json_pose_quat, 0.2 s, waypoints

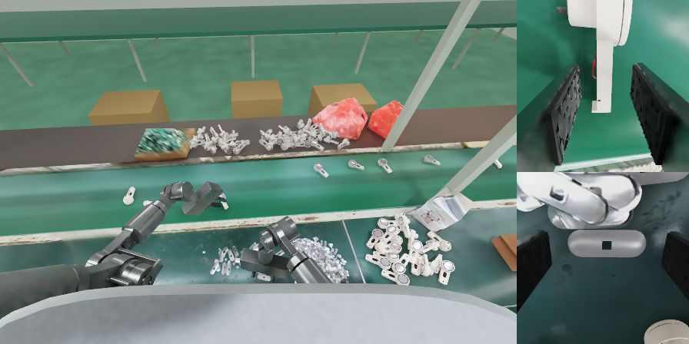R 336 -22 23, -1 0 -100, -22 -97 0, 70. L 666 180 42, 40 -45 -80, 36 -72 59, 31. Base. Camera 60 1 942, 66 0 -75, -1 -100 0
{"right": {"position": [0.336, -0.022, 0.023], "rotation": [0.001, -0.994, 0.113, 0.003], "gripper": 0.070}, "left": {"position": [0.666, 0.180, 0.042], "rotation": [0.285, 0.917, 0.240, 0.145], "gripper": 0.031}, "base": [0.000, 0.000, 0.000]}

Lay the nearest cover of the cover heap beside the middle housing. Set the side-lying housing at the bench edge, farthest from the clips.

{"right": {"position": [0.337, -0.022, 0.016], "rotation": [0.002, -0.994, 0.112, 0.002], "gripper": 0.068}, "left": {"position": [0.670, 0.171, 0.034], "rotation": [0.287, 0.916, 0.240, 0.145], "gripper": 0.030}}
